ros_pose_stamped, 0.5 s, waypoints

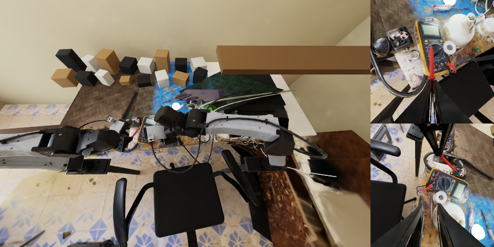R 115 85 166, 6 65 -75, 93 23 28, 26. L 114 238 134, 45 -29 -84, -34 -93 15, 7. Camera -68 -34 657, 45 -2 -89, -1 -100 1
right_pose: {position: {x: 0.1153, y: 0.0848, z: 0.1657}, orientation: {x: -0.539, y: -0.766, z: -0.305, w: 0.174}}
right_gripper: {position: 0.0256}
left_pose: {position: {x: 0.1144, y: 0.2379, z: 0.1339}, orientation: {x: 0.949, y: -0.146, z: 0.256, w: 0.116}}
left_gripper: {position: 0.0067}

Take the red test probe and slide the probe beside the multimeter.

right_pose: {position: {x: 0.1345, y: 0.0909, z: 0.0990}, orientation: {x: -0.627, y: -0.733, z: -0.232, w: 0.127}}
right_gripper: {position: 0.0227}
left_pose: {position: {x: 0.1339, y: 0.2819, z: 0.0945}, orientation: {x: 0.955, y: 0.048, z: 0.293, w: 0.003}}
left_gripper: {position: 0.0000}
